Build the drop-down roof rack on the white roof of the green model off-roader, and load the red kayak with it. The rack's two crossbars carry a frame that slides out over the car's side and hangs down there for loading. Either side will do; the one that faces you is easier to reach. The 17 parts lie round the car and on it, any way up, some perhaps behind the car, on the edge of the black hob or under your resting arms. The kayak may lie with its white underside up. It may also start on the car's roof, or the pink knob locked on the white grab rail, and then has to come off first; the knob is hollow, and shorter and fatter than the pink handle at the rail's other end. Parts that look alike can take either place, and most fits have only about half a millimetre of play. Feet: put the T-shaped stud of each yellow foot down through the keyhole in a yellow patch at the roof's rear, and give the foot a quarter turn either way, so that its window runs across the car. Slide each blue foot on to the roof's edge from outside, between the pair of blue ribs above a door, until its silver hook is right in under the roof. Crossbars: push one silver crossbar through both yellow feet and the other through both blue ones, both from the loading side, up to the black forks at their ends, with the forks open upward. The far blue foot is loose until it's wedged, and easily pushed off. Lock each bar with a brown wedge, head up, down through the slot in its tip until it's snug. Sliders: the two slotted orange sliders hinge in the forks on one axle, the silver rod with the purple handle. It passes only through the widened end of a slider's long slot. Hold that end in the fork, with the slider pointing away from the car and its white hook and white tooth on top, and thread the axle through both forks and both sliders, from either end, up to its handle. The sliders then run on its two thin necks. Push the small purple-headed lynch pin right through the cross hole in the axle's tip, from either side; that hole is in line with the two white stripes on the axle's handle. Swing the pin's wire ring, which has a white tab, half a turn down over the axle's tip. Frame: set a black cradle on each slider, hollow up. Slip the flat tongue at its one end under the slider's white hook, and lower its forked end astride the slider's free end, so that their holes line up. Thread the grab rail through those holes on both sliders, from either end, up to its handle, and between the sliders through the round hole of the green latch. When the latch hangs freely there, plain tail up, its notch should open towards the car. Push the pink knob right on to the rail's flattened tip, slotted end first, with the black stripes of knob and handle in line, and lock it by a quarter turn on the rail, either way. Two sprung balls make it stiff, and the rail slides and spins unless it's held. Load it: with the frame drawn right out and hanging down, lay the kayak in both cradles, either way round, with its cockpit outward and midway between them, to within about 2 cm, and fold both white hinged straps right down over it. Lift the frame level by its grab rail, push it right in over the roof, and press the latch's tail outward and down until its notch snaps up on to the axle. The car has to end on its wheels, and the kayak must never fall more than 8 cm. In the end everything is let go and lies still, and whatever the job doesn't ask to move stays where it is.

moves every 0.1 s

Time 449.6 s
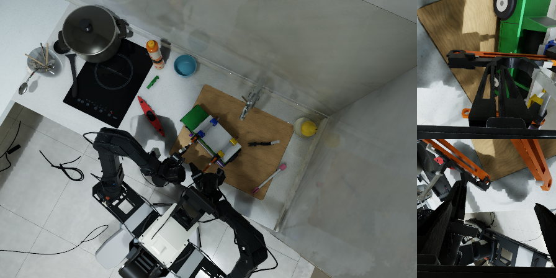C581 R487830267464572560533570436092 L471837286534573560553433552004

L503496504
L502496504
L502496504501500499496
L502499503503500496496
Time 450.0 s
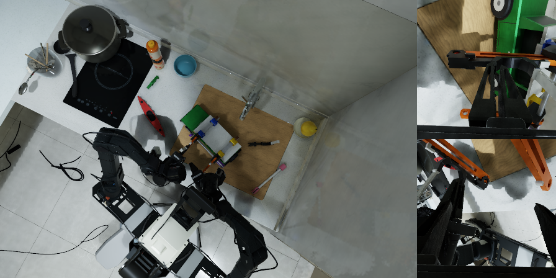C581 R487830267464572560533570436092 L472836287535572560553432550004

L501502502504499495496
L498505501504499496496
L498506500503499497496
L498504500
